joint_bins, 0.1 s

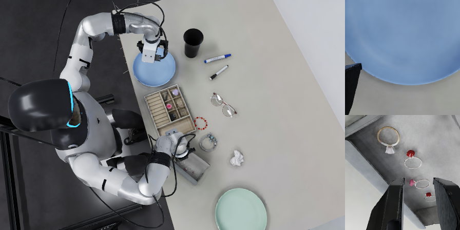R joints -83 -50 94 -8 6 53 71, 292 -166 49, 5 -26 -96, 98 17 1, 22. L joints -94 77 -100 22 -16 -20 -81, 290 268 113, -1 1 -100, -91 41 1, 83. Camera 241 -213 913, 7 25 -97, 97 -26 0

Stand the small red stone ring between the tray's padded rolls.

128 129 129 128 127 129 129 69 128 128 128 128 128 128 128 255
